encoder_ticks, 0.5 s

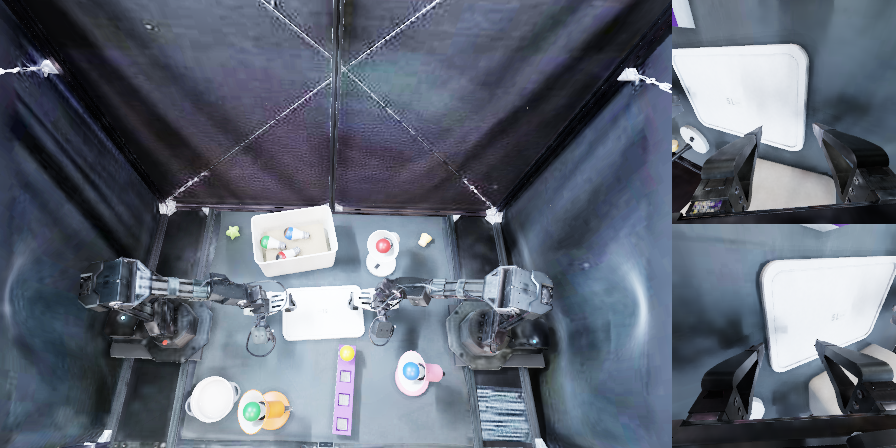R joints -16 3 40 20 24 -126, 75 -92 45, -2 42 -91, -6 91 42, 61. L joints 11 -6 51 -7 19 102, 60 140 48, 3 -43 -90, -7 90 -43, 61. Camera -219 6 1230, 44 -1 -90, 2 -100 3
1867,2079,2503,2275,2319,615,61,2174,1980,2633,1967,2263,3213,61

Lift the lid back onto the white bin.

1868,2104,2516,2308,2283,578,62,2170,2014,2642,1948,2223,3232,61
